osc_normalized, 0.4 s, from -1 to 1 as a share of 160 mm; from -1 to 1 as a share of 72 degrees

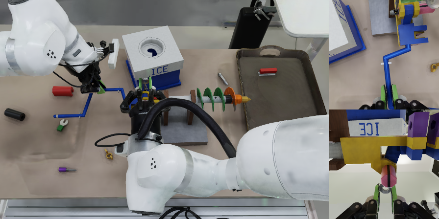R 442 33 229, 100 4 1, -4 100 -1, 21. L 473 174 160, 1 -27 -96, -100 -3 0, 10. Camera -13 -7 858, 51 -2 -86, -1 -100 2

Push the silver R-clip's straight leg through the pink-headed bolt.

[-0.001, 0.000, -0.026, 0.002, -0.005, -0.001, 1.00, 0.000, 0.000, 0.000, 0.000, 0.000, 0.000, 1.00]
